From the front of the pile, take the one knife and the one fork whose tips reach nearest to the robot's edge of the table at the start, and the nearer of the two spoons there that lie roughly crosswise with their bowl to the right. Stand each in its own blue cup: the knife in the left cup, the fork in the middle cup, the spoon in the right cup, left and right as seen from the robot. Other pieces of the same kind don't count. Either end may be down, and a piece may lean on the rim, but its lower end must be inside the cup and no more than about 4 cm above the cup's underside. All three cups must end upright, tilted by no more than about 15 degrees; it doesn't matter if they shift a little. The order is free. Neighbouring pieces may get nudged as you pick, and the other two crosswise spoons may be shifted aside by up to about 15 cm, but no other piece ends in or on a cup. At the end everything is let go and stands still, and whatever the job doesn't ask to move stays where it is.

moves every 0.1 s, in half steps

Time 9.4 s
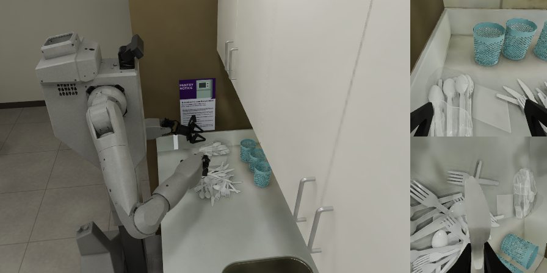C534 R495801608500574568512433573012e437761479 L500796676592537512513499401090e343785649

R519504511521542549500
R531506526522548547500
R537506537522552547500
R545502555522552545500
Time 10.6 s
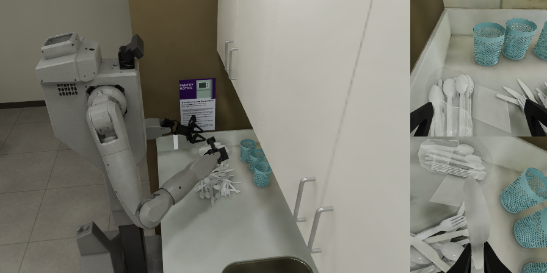C534 R522800634520558579591460506012e437781512 L500796676592537512513499401090e343785649

R540472562503518519500
R532476547502514514500
R544468563504520517500
R534472547502516512500
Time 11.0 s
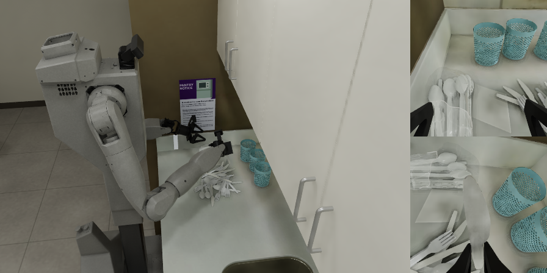C534 R529797643523561576596471494012e442783526 L500796676592537512513499401090e343785649

R549466571501520520500
R568458592500524528500
R585448615502528533500e571476657
R589436630504526533500e577460670
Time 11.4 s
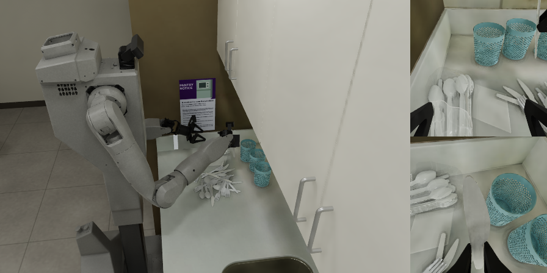C534 R540793657524566571597487480012e451781545 L500796676592537512513499401090e343785649

R582446619502520529500e572452653
R578456608501516524500e568444637
R557464581500510516500e551452596
R535470553501504506500e534466557
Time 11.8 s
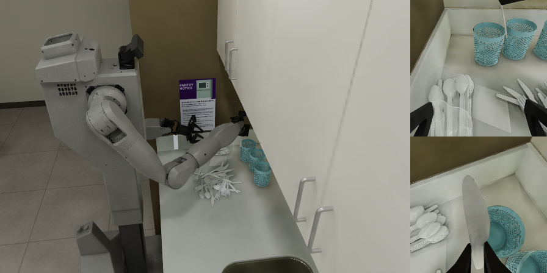C534 R553787673521569569596499471012e461774565 L500796676592537512513499401090e343785649

R515482520
R506498501
R501506494
R501500496
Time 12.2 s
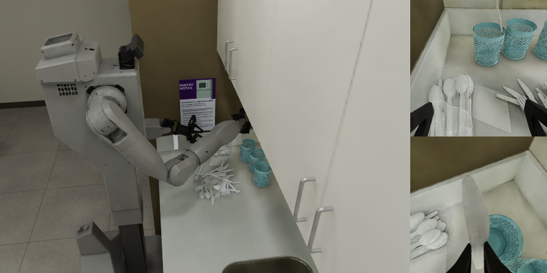C534 R553786675521569569596500471012e463773567 L500796676592537512513499401090e343785649

R501496496
hold
hold
hold
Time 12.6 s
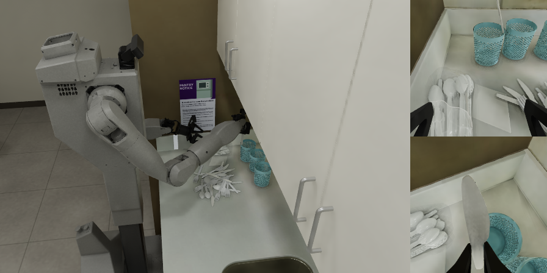C534 R554786674521569569596500471012e463772568 L500796676592537512513499401090e343785649

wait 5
R507500507
R514502514
R534504529
R550502547
R553524552
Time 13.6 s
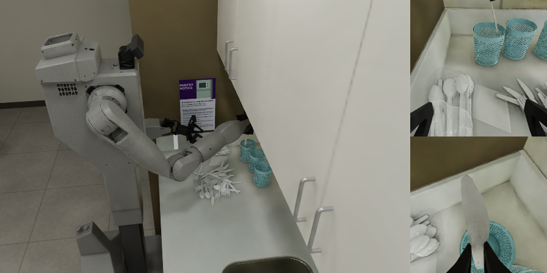C534 R561789679522569569595500470012e466768573 L500796676592537512513499401090e343785649

R547548551
R527576526e518474527
R505594505e507492505
R500588488
